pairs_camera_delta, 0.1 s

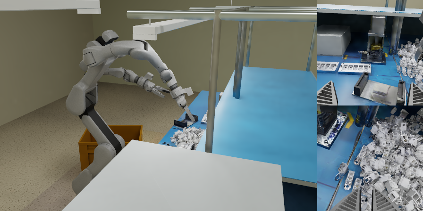R 230 93 1884, 50 86 4, -11 12 -99, 18. L 57 -85 2127, 87 45 -18, -34 30 -89, 119. Camera 848, 0 -94 -34

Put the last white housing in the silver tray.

R: position x=+19 y=+6 z=+15 rotation rx=+7.3 ry=+7.1 rz=+0.7 grip=+1
